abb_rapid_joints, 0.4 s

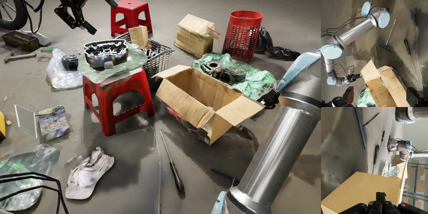R joints 54 -45 62 -40 -61 -85, 559 -389 174, -36 86 -35, -24 28 93, 1. L joints 78 -99 77 -80 -134 -17, 415 166 571, 0 -71 -71, 0 71 -71, 88. Camera -123 -3 759, 75 4 -66, 5 -100 1
T_ROB_R: MoveAbsJ [53.9,-45.3,62.1,-40.4,-61.0,-84.7], vmax, fine, tool0;
T_ROB_R: g_MoveTo 0.7;
T_ROB_L: MoveAbsJ [78.0,-98.8,76.6,-79.7,-133.7,-16.9], vmax, fine, tool0;
T_ROB_L: g_MoveTo 87.6;

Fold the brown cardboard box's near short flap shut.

T_ROB_R: MoveAbsJ [55.4,-47.5,55.5,-32.4,-59.8,-84.0], vmax, fine, tool0;
T_ROB_R: g_MoveTo 0.3;
T_ROB_L: g_MoveTo 87.3;
